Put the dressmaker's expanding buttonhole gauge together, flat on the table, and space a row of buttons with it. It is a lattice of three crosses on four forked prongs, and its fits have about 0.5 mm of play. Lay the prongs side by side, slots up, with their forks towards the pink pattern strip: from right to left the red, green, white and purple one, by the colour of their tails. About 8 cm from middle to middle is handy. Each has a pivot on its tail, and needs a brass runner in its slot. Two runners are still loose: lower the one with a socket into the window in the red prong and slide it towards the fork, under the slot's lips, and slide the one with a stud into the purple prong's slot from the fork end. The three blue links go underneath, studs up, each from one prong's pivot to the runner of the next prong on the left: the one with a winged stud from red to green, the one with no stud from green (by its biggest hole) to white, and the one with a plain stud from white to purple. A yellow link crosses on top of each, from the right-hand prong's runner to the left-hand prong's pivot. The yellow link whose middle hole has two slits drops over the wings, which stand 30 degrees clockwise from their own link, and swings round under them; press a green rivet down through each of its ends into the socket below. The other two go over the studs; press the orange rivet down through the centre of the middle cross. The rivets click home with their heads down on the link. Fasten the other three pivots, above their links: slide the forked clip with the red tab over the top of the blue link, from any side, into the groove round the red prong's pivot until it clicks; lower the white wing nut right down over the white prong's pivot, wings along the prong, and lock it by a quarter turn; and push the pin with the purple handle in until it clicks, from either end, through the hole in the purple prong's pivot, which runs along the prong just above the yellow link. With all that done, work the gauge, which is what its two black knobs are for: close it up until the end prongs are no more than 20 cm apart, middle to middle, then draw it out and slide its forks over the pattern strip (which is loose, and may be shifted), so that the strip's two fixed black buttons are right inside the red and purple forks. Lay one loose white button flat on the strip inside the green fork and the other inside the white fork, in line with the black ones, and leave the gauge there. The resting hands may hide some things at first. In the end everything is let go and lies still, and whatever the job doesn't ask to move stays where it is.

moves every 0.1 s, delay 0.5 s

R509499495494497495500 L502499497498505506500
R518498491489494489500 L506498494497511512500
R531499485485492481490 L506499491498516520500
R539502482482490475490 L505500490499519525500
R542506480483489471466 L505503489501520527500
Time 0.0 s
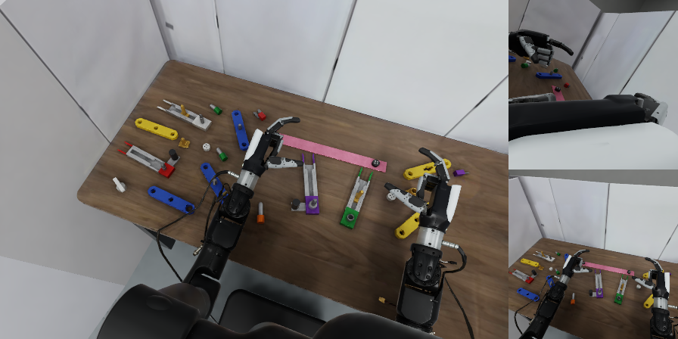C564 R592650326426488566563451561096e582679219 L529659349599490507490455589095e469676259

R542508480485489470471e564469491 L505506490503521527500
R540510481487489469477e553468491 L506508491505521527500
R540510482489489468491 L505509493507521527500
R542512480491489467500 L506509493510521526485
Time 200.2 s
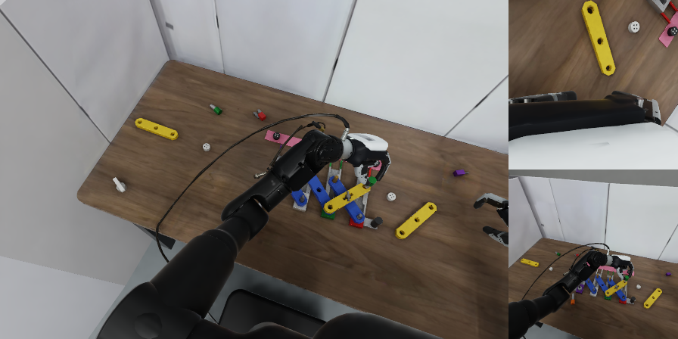C564 R635661301471593523474469591043e643636197 L580673330530578445590496543019e496653298

L498501500
L498501500501501499490
L498503500
L499505500
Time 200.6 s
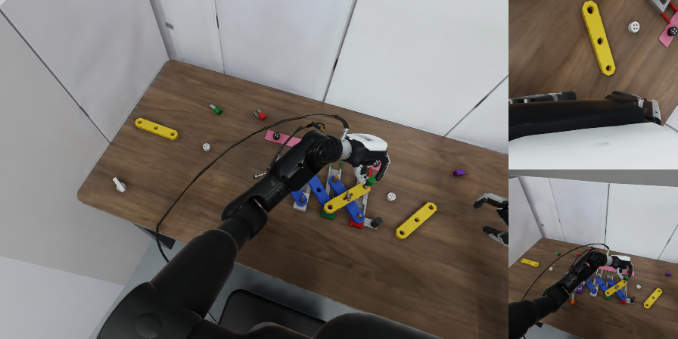C564 R635661301471593523474469591043e643636197 L580674330530578446590496544019e496653297

L500505499
L500505499
L500504499
L500502499
hold
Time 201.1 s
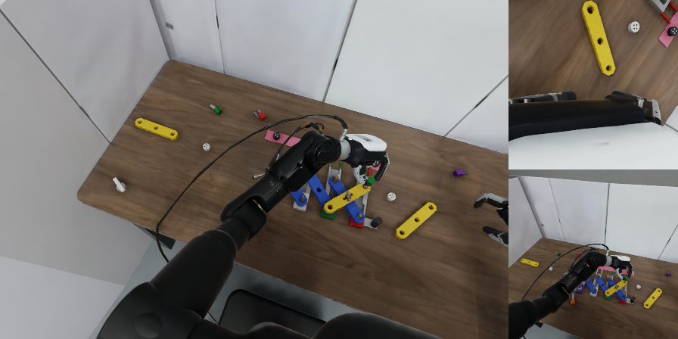C564 R635661301471593523474469591043e643636197 L579674330530579446590495543019e495654297

hold
hold
L501502499
L501503499
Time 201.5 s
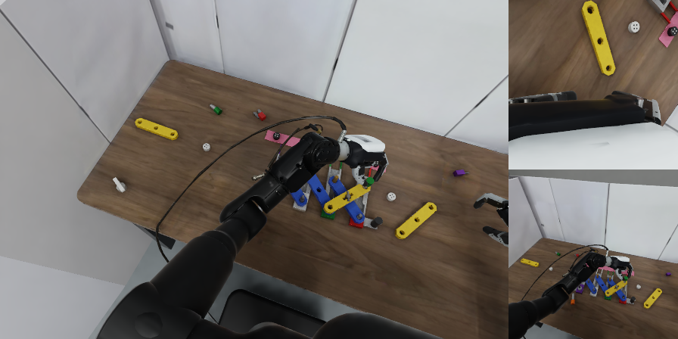C564 R635661301471593523474469591043e643636197 L579675330530579446590495543019e495654297

L501504499
L501504499
L500506499
L500506499
L500507499
L499508498499500501490
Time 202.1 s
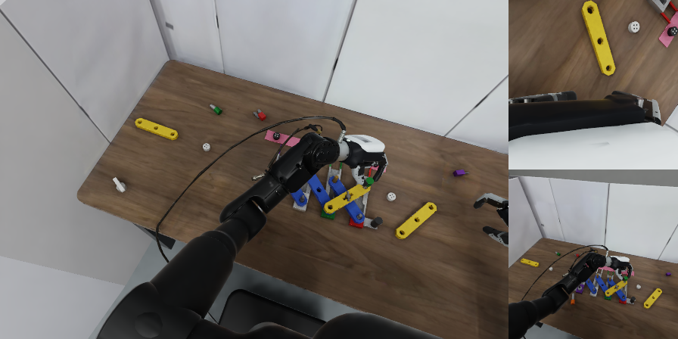C564 R635661301471593523474469591043e643636197 L579676331531579446590494543019e495654297

L499507498
L500504498
L500503498
L500502498
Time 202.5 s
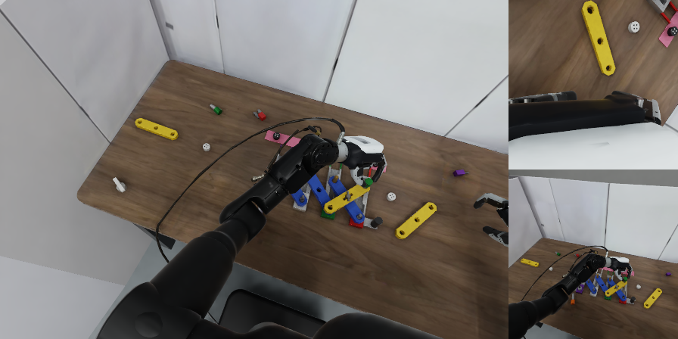C564 R635661301471593523474469591043e643636197 L579677331531579446590494543019e495654297

L500502498
L500502498
L500502499
hold
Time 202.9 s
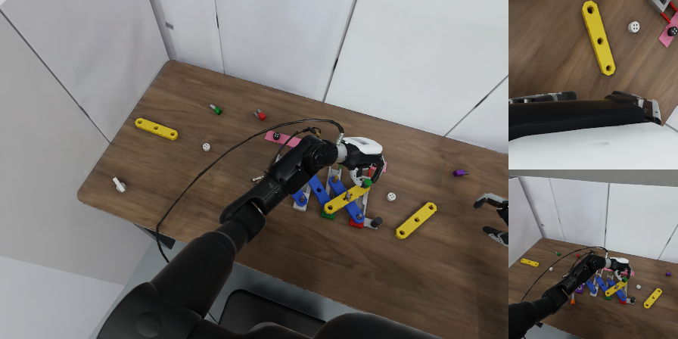C564 R635661301471593523474469591043e643636197 L579679331531578446590495544019e495655296

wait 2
L500502499
L500504499
L498505500
L496506500499499501490
L496505500
L496505500
L497504500
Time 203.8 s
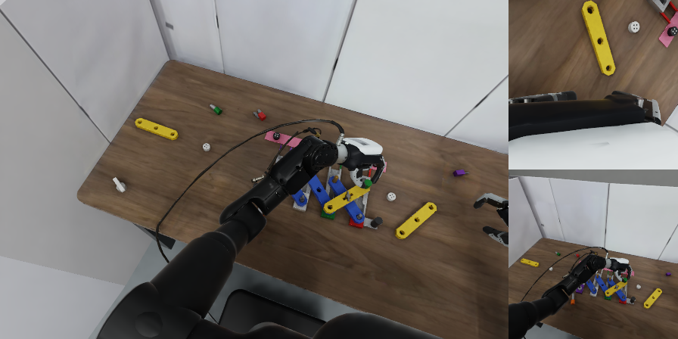C564 R635661301471593523474469591043e643636197 L579679331531578446590495543019e495655296

L498502500
L498501501
L498501501
L498501501
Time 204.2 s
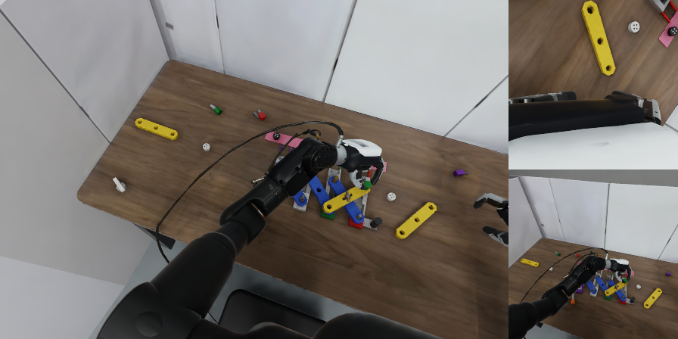C564 R635661301471593523474469591043e643636197 L579680330531578445590495543019e495655296

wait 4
L502499501
L504497502
L504497503500501500514
L504497503
L504498503500500499530
L503498502500500499524
L504497501501500499514
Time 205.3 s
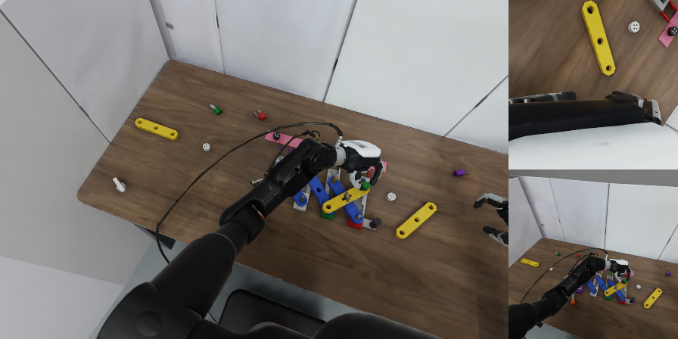C564 R635661301471593523474469591043e643636197 L579681330530578445590496543019e494656295

L504495500501500498506
L504496500501500498505
L503496501
L502497501
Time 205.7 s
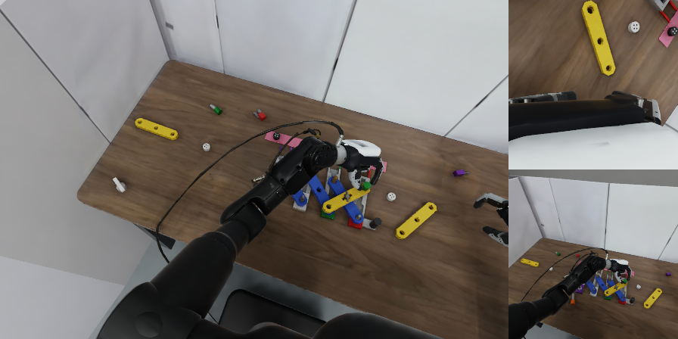C564 R635661301471593523474469591043e643636197 L579682330529578444590497543034e495655296

L501498500
hold
hold
hold
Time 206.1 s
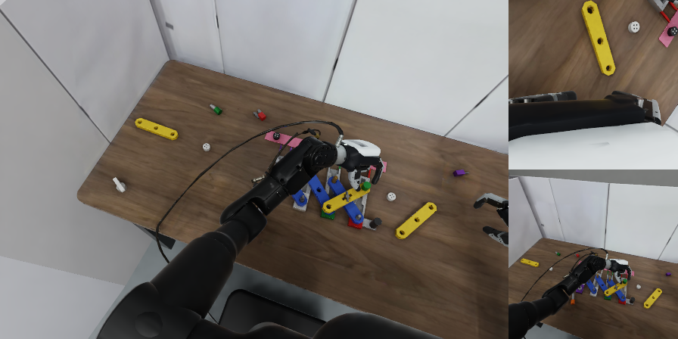C564 R635661301471593523474469591043e643636197 L579682331529578445590497543040e495655296

hold
L500496501
L499492501
L498486501
L499482500
L489479508503498502500
L478478515506497504500
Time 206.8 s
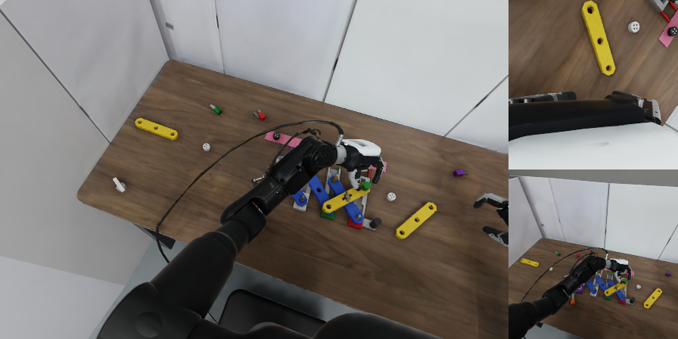C564 R635661301471593523474469591043e643636197 L579681331530578445590496543040e495655296

L459486526511495507494
L445495534514494509494
L438501537515493510493e451496513
L436504537515493511495e449494511
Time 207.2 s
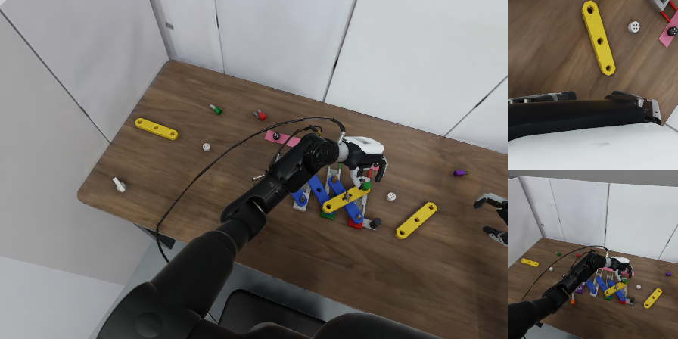C564 R635661301471593523474469591043e643636197 L579677330530578445590496543040e495654297

L435504537516493512500
L436503537516493511500
L437503536515494511500
L437504535514494512500
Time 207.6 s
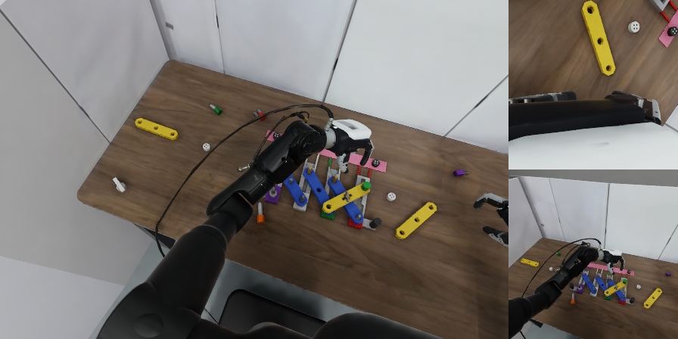C564 R635661301471593523474469591043e643636197 L566670340526588460588495546040e485652301

L436504535514493513500
L436504535514493512500
L437504534513494512500
L436504534512494513500
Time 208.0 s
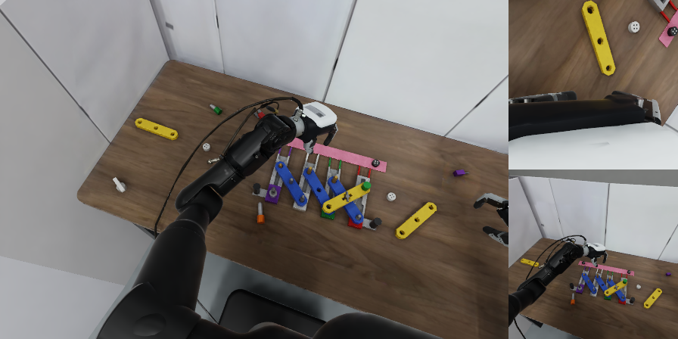C564 R635661301471593523474469591043e643636197 L546670353519596479585495553038e471651305

L436505534512493514500
L436505534512493514500
L437505533512493514500
L436505533512493514500
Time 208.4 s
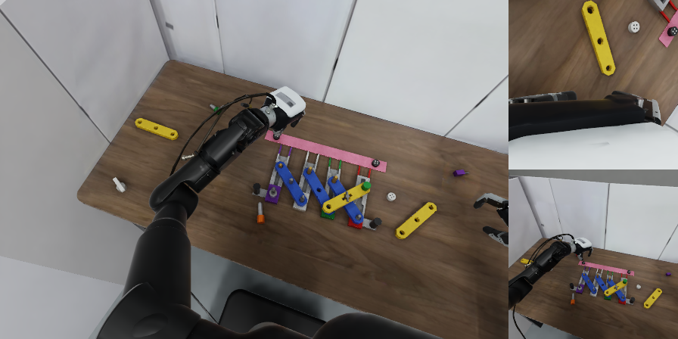C564 R635661301471593523474469591043e643636197 L522670370504600504581494559038e456647305

L437504534511493514500
L437504534511493514500
L440511533511493513500
L443519532510493513500
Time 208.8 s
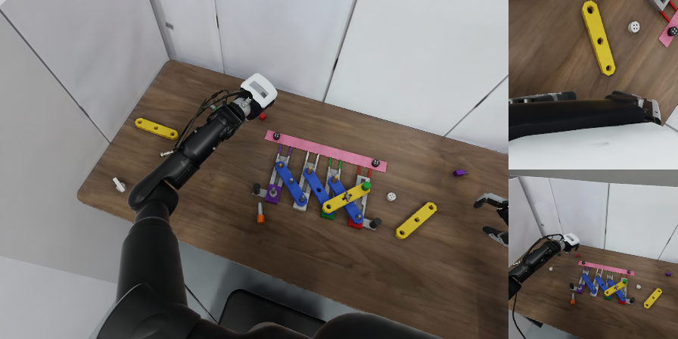C564 R635661301471593523474469591043e643636197 L501670384487596523577495564038e446644305

L460528522506495509500
L477531512503496505500
L494524504
L501514501
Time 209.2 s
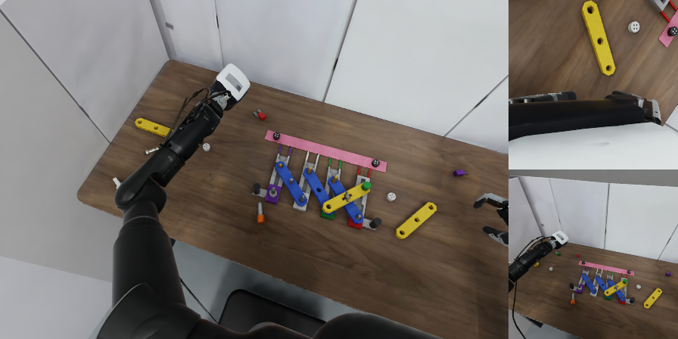C564 R635661301471593523474469591043e643636197 L479672398469587538572496569037e442641305

L501506501
L500504501
L500503501
hold
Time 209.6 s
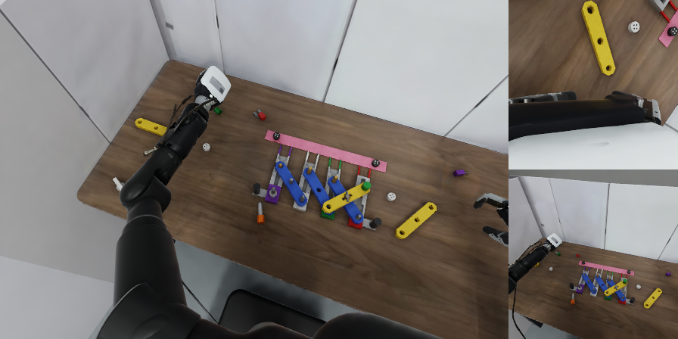C564 R635661301471593523474469591043e643636197 L464681406457579543569497572037e444642306

hold
hold
hold
hold
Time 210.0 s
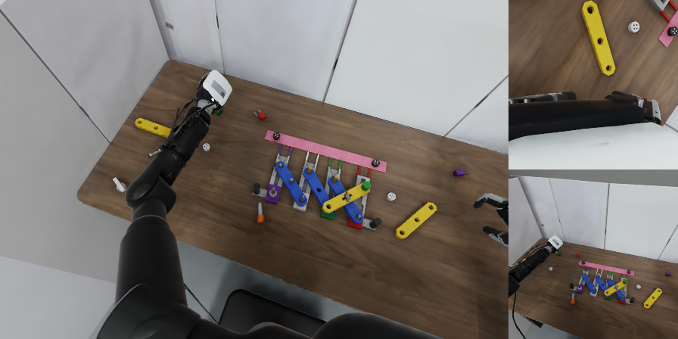C564 R635661301471593523474469591043e643636197 L465684406457580543569498573037e446643306

hold
L509504492
L516507485499500500500
L518508485
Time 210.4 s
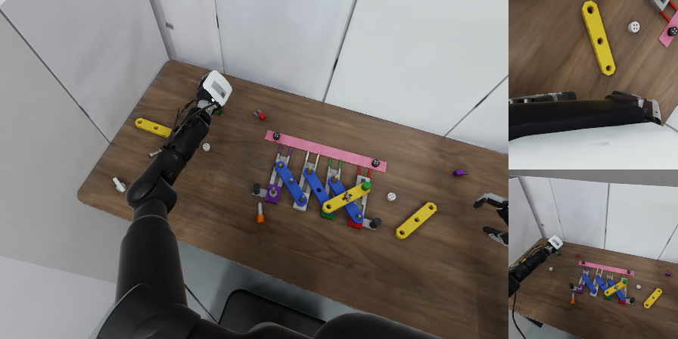C564 R635661301471593523474469591043e643636197 L465685407457580543569498573037e447643306

L514511485
L511509487
L509508490
L507509492
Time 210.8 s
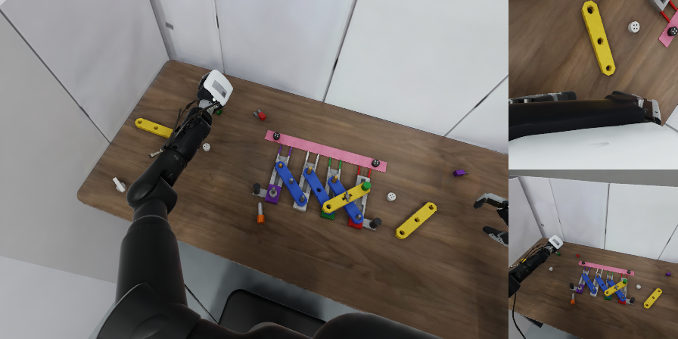C564 R635661301471593523474469591043e643636197 L466684406457579544568497573037e447643305

L504510493
L502511495
L501511497
L500508499
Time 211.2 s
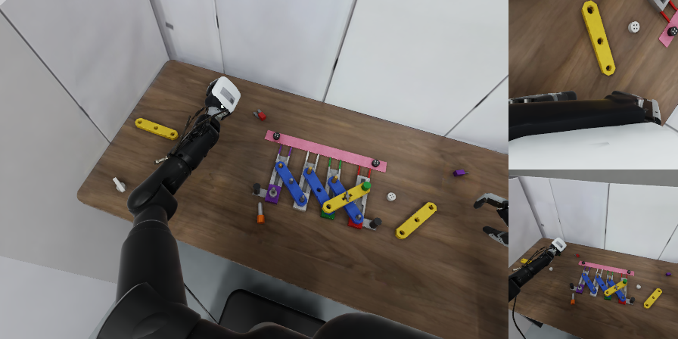C564 R635661301471593523474469591043e643636197 L472686401457579544569497573037e446646303

L499508499e506507497
L500508500e508507497
L501510499499500499500
L501510498
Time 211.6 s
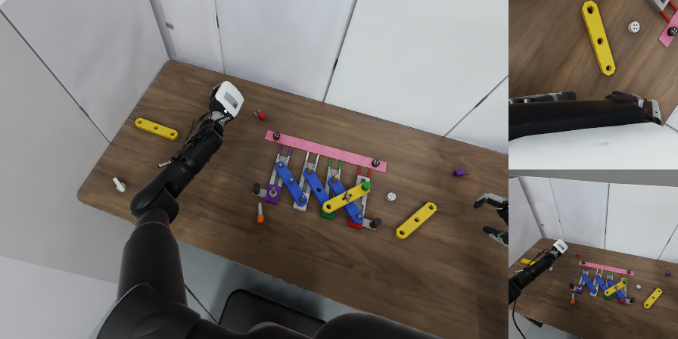C564 R635661301471593523474469591043e643636197 L474689400457579543569497573037e447648302

L500507498
L499504498
L499502498500501500473
L499502498500501500473
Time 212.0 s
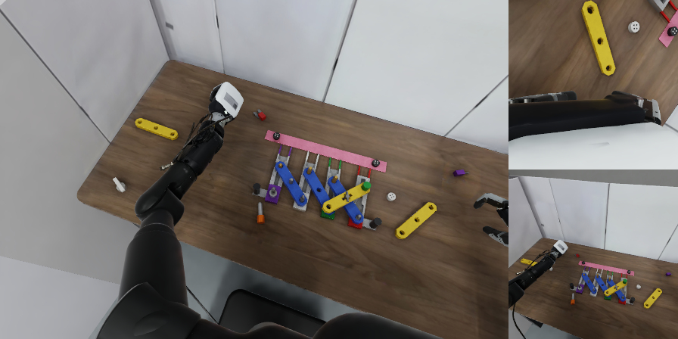C564 R635661301471593523474469591043e643636197 L473690401457579544568496573037e450650301

L499502498499500500493
L499503498499500500495
L499502499499500500495
L499502499499500500495
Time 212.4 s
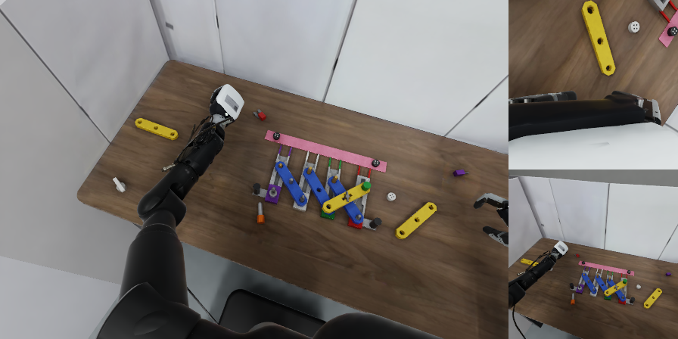C564 R635661301471593523474469591043e643636197 L474692400457579544568497573027e451650301

hold
hold
hold
hold
L499485498
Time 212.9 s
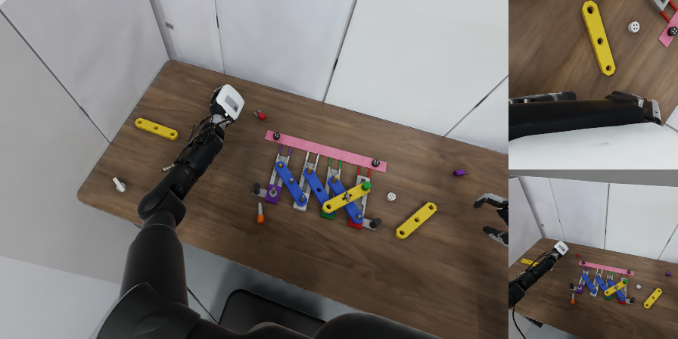C564 R635661301471593523474469591043e643636197 L474692400458579544569496572017e450650301

L499470496
L516462482494501492490
L532461469490501485490
L548469459488503481490
L553479455486504479490
L553486453485504479490
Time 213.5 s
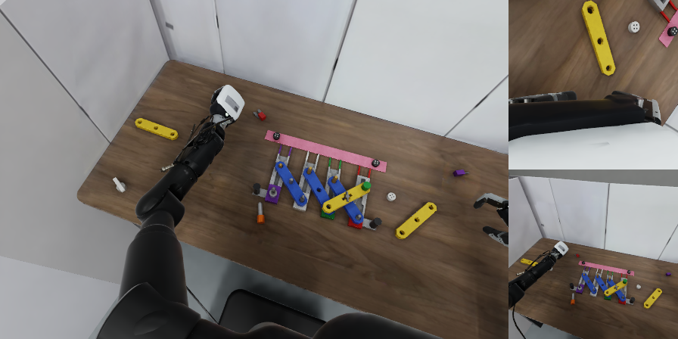C564 R635661301471593523474469591043e643636197 L474691399457580542569499572017e449650301

L553487453484503479490
L554486453484502479490
L553485454484502479490
L554485453484502479490
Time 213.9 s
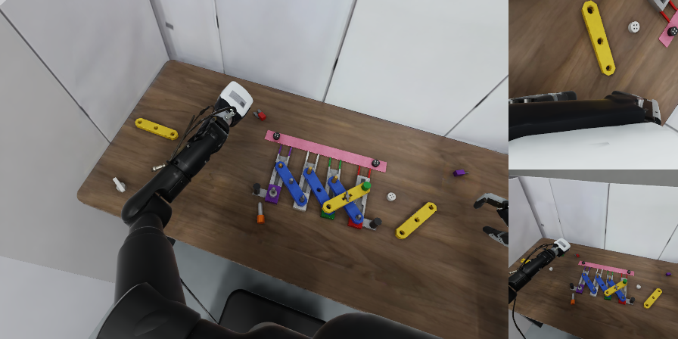C564 R635661301471593523474469591043e643636197 L486680385474593526569499572017e443650298

L554486454483501479490
L555486453483501478490
L555487452482502478490
L555488451481502479490
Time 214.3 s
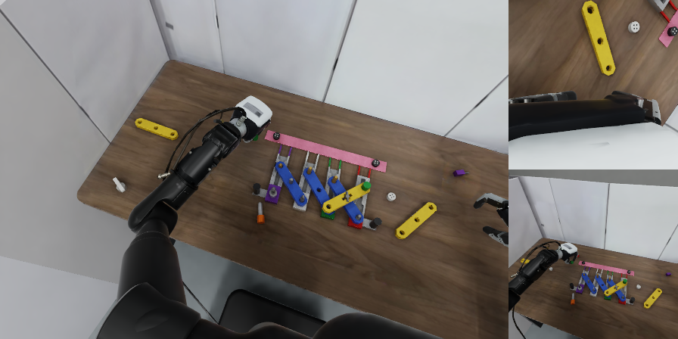C564 R635661301471593523474469591043e643636197 L504677365499600501572499569017e447654296

L554488452481502479490
L555487451481502478490
L555488451481502478490
L543495461484501484490
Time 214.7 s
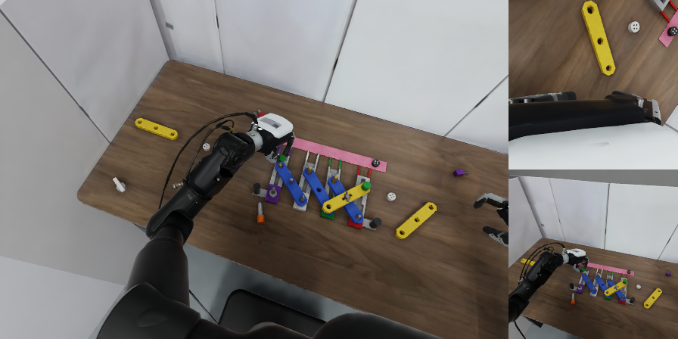C564 R635661301471593523474469591043e643636197 L523674345524594476574498568017e455660292

L532502472488500489490
L517504487493499494490
L507505496497499498490
L502504501
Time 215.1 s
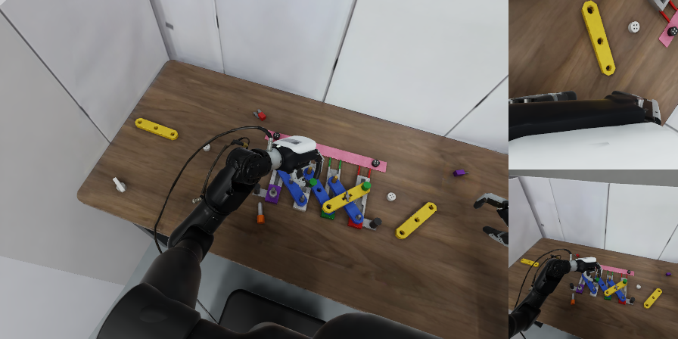C564 R635661301471593523474469591043e643636197 L541670326545575452575497566017e466666286

L501503502
L501501502e506502495
L502499501e506502496
L503498501
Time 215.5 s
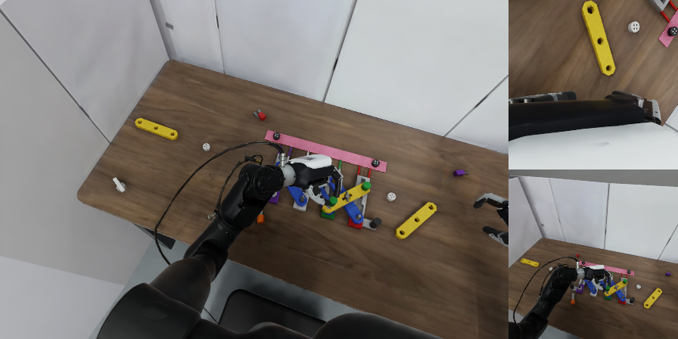C564 R635661301471593523474469591043e643636197 L551671316552562442576497565017e474670278

L502498501
L501498502
L501498502
L501498502
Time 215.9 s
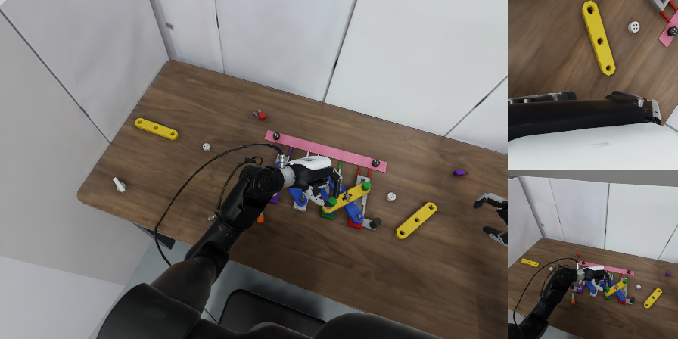C564 R635661301471593523474469591043e643636197 L551673316553562442576497565017e474671277

hold
L500501501501500498490
L500502501503500496490
L499503502504500495490
L499504500503500495490
L499504500
L499502499
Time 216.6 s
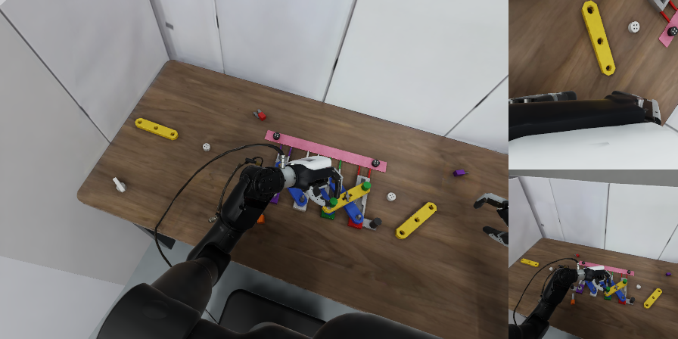C564 R635661301471593523474469591043e643636197 L551673316553561442575497566017e475671276

hold
hold
hold
hold
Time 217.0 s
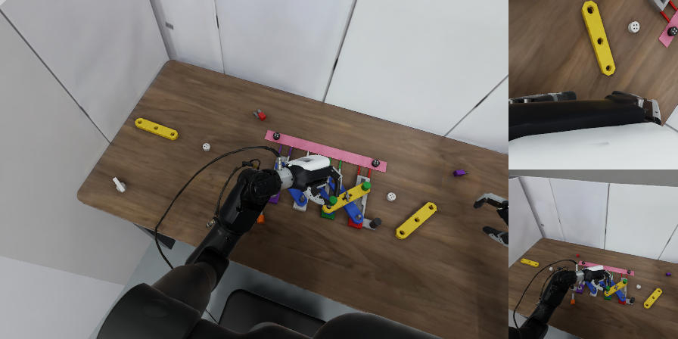C564 R635661301471593523474469591043e643636197 L551673317557561444575490565017e474672274

hold
L500501501
L499502501501500499490
L499504501
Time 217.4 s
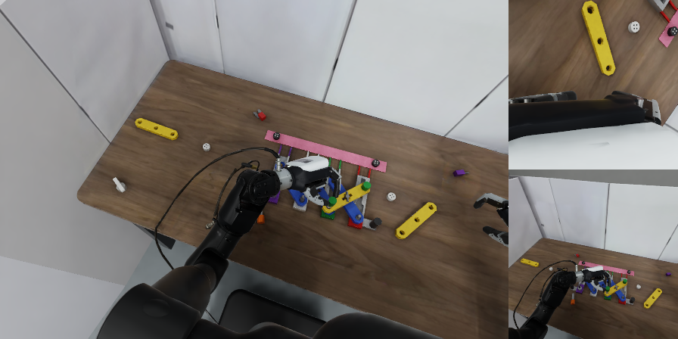C564 R635661301471593523474469591044e643636197 L551674317557560444575489565017e474673273

L499505500
L500506500
L500505500
L500503499
hold
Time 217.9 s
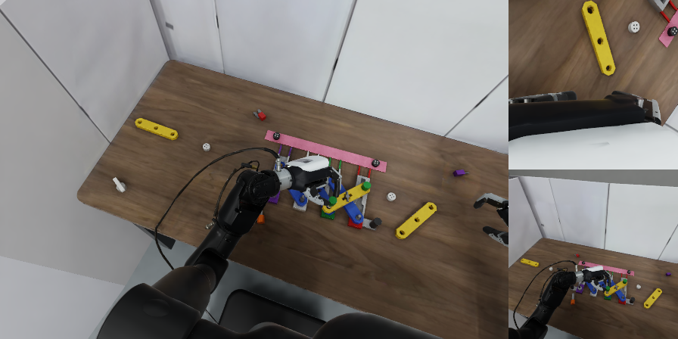C564 R635661301471593523474469591044e643636197 L551674317558560445575488565017e474673272

hold
hold
L502501501
L503500502501500501490
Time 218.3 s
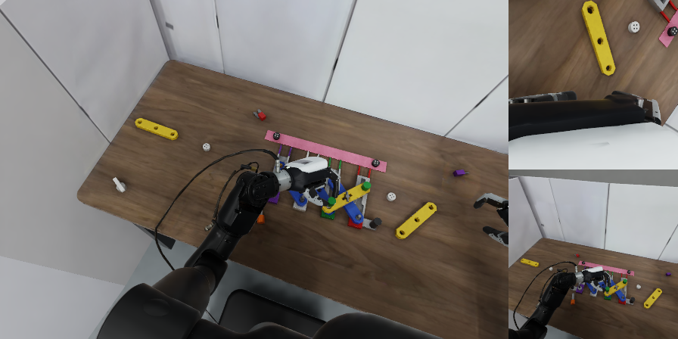C564 R635661301471593523474469591044e643636197 L551676317558560445575488565017e473673271

L504501501
L504501500
L504502500
L504502501
L503500501
L502499501
L502499501
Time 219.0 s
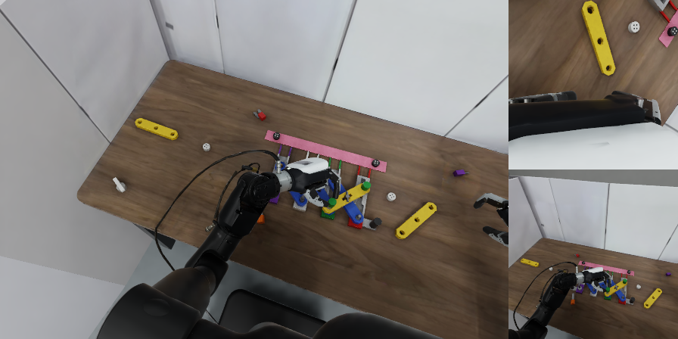C564 R635661301471593523474469591044e643636197 L552676317558560445575488565017e474673271

L502499501
L502499501
L501499501
hold
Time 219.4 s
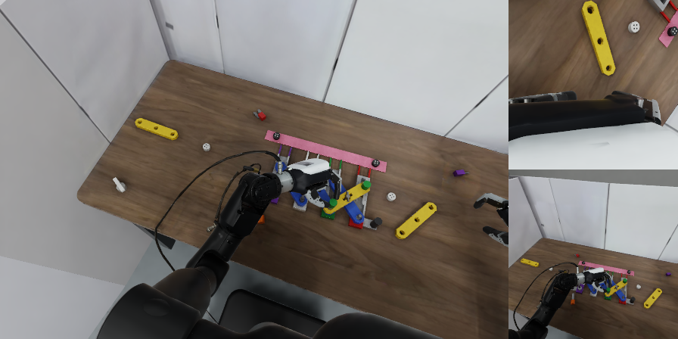C564 R635661301471593523474469591044e643636197 L552677317557560445575489565017e474673271

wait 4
L502500501
L503500501
L502503500
L500506498
L500505498
L499507498
L499509498
L499508498
L498506498
L498503498
